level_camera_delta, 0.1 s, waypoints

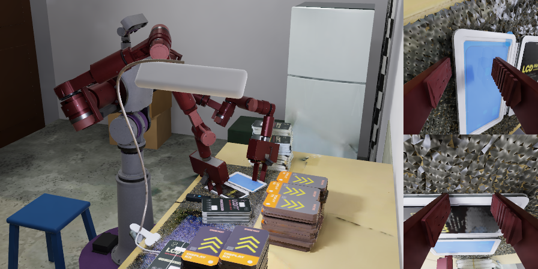R 55 845 1661, 22 95 21, -68 0 73, 44. L 239 834 1744, -18 92 -35, -68 -37 -63, 45. Camera 865, 0 34 94, 100 0 0

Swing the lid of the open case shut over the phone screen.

R500500500500500500499 L500504499501500500499
